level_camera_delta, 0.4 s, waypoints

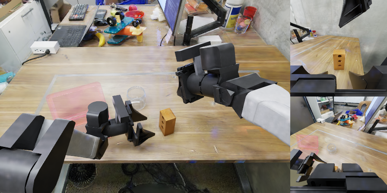R 104 427 411, -41 55 73, 88 1 48, 0. L 3 572 385, 92 15 36, 37 -1 -93, 73. Camera 631, -1 73 68, 100 1 0

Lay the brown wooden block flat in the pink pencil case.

R500501500500500500500 L572505526501501500501
